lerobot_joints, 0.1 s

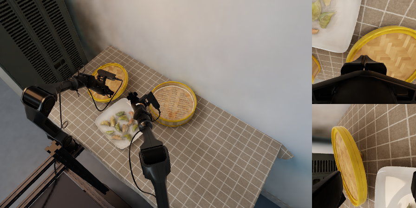R joints 48 127 -90 47 4 22, 384 169 125, 49 66 -57, -6 -62 -78, 64. L joints 9 89 -47 -10 29 5, 336 331 105, 39 1 -92, -17 98 -6, 0. Camera -40 -284 1061, 42 31 -85, 59 -81 0
{"right_j1.pos": 48.0, "right_j2.pos": 127.5, "right_j3.pos": -90.4, "right_j4.pos": 47.0, "right_j5.pos": 3.9, "right_j6.pos": 22.0, "right_grip.pos": 64, "left_j1.pos": 9.4, "left_j2.pos": 88.9, "left_j3.pos": -47.3, "left_j4.pos": -10.1, "left_j5.pos": 29.2, "left_j6.pos": 4.8, "left_grip.pos": 0}

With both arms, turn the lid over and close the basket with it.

{"right_j1.pos": 52.6, "right_j2.pos": 131.4, "right_j3.pos": -94.3, "right_j4.pos": 47.0, "right_j5.pos": -4.1, "right_j6.pos": 27.2, "right_grip.pos": 63, "left_j1.pos": 13.5, "left_j2.pos": 95.1, "left_j3.pos": -55.3, "left_j4.pos": -7.8, "left_j5.pos": 33.5, "left_j6.pos": 0.1, "left_grip.pos": 0}
